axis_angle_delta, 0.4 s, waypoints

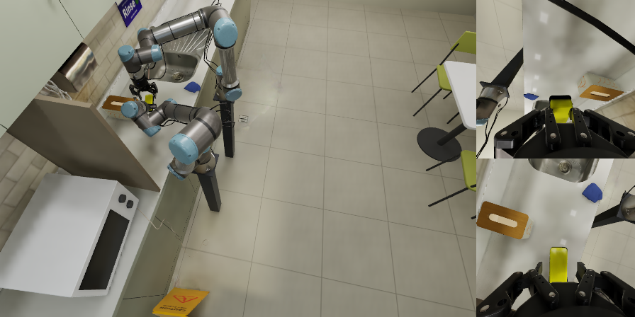R 370 79 269, -1 -1 -100, -95 -32 1, 79. L 357 125 248, 23 -67 -71, 95 32 0, 33. Camera -353 928 1293, 10 -47 -87, -98 -21 0

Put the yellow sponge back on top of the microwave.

right position: 0.2 -0.6 4.0; rotation: 0.46 -0.89 0.03 0.1; gripper: 7.9
left position: 0.0 0.0 0.0; gripper: 0.0
